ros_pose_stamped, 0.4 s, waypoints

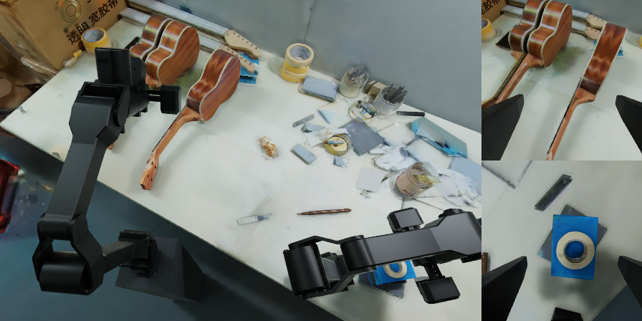R 53 -412 147, 4 -19 -98, -96 -29 1, 86. L 352 238 289, 77 2 -63, 2 -100 -1, 86. Camera -102 -23 828, 47 3 -88, 10 -99 2
right_pose: {position: {x: 0.0530, y: -0.4124, z: 0.1468}, orientation: {x: 0.799, y: -0.593, z: 0.074, w: 0.062}}
right_gripper: {position: 0.0858}
left_pose: {position: {x: 0.3524, y: 0.2380, z: 0.2888}, orientation: {x: -0.904, y: -0.007, z: -0.428, w: 0.010}}
left_gripper: {position: 0.0860}

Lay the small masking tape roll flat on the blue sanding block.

right_pose: {position: {x: 0.0646, y: -0.4072, z: 0.1908}, orientation: {x: 0.820, y: -0.565, z: 0.076, w: 0.059}}
right_gripper: {position: 0.0859}
left_pose: {position: {x: 0.3526, y: 0.2383, z: 0.2889}, orientation: {x: -0.904, y: -0.007, z: -0.428, w: 0.010}}
